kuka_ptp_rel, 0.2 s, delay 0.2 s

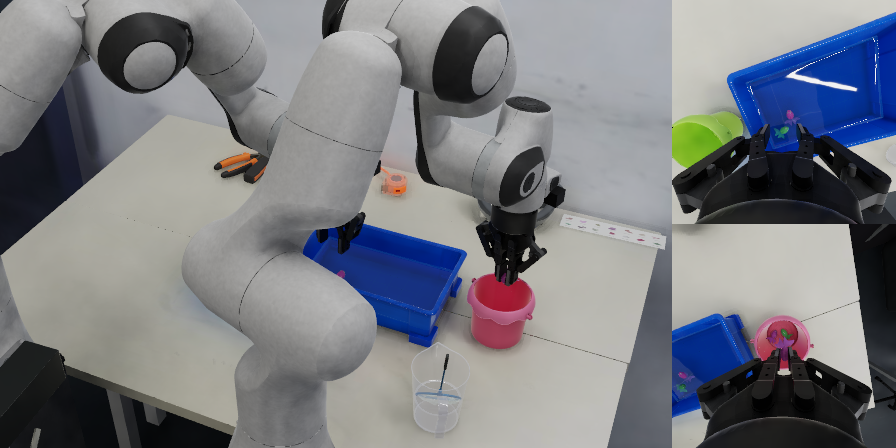R joints -18 30 3 -124 -5 153 -37, 538 -403 144, -1 -2 -100, -33 -94 2, 12. L joints -46 42 14 -108 -18 147 -48, 531 -78 118, -1 0 -100, -30 -95 0, 42. Camera -643 -614 1130, 73 33 -60, 41 -91 0

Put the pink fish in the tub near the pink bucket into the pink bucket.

R: PTP_REL {A1 0.14, A2 -0.08, A3 -0.14, A4 -0.06, A5 -0.19, A6 0.05, A7 0.15}
R: GRIP(0.4)
L: PTP_REL {A1 -0.15, A2 0.24, A3 0.11, A4 0.44, A5 -0.25, A6 -0.53, A7 -0.18}
